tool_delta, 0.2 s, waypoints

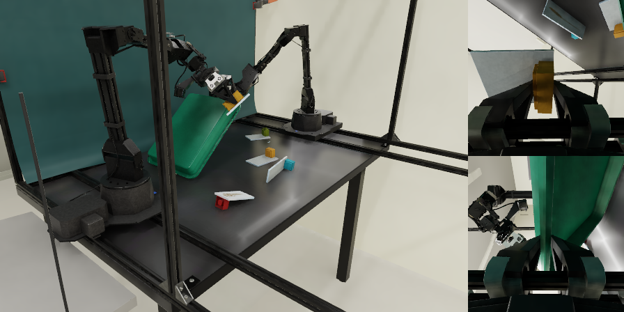R -73 280 1307, -52 4 -85, 3 100 3, 9. L -7 234 1078, 69 71 -17, -3 25 97, 22. Camera 493, 0 36 93, 100 0 0

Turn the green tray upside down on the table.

R505520492497502501491 L507502502501500495478
